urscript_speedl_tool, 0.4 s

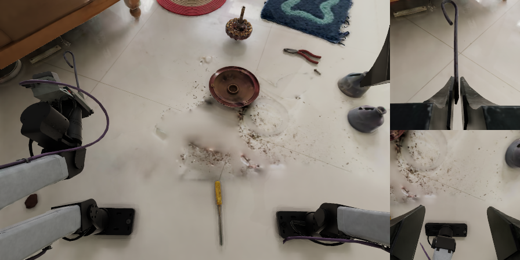R 380 275 228, 0 88 47, 100 1 -1, 87. L -373 446 320, -32 9 94, 95 -1 32, 8. Camera 580, -1 91 41, 100 1 0

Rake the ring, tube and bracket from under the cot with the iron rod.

speedl(in_tool([0.000, 0.000, 0.000, 0.00, 0.00, 0.00]), a=5) # right
rq_move(0) # right
speedl(in_tool([0.034, -0.237, 0.035, 0.47, 0.18, 0.04]), a=5) # left
rq_move(255) # left
